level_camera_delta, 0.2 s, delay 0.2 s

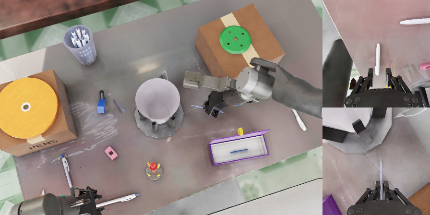R 137 1015 303, -33 94 8, 23 0 97, 6. L -168 987 19, 33 94 9, -25 0 97, 25. Camera 1045, 0 96 28, 100 0 0

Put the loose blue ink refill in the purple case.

R502515499500500500499 L500500500500500500501
